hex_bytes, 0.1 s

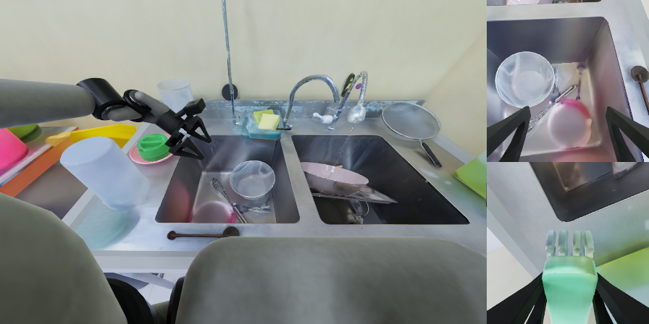R 698 332 201, 10 99 -4, 41 0 91, 41. L -120 301 354, 69 71 -11, -11 -5 -99, 79. Base. Camera 463, 0 72 70, 100 0 0

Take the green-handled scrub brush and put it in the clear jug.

8A97E37947FA8907D0FFF88F7CA8047E47FD7EE1DB800800800
